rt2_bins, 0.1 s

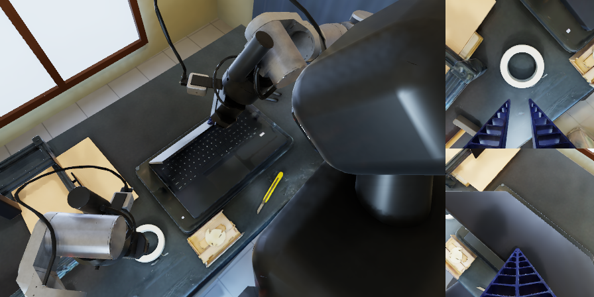R 387 -85 235, 42 30 -86, 59 -81 0, 0. L 329 255 113, 11 -13 -99, -78 -63 0, 29. Camera 71 207 845, 34 -37 -87, -73 -68 0

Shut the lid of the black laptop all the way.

0 115 129 116 128 128 128 255 128 128 128 128 128 128 180
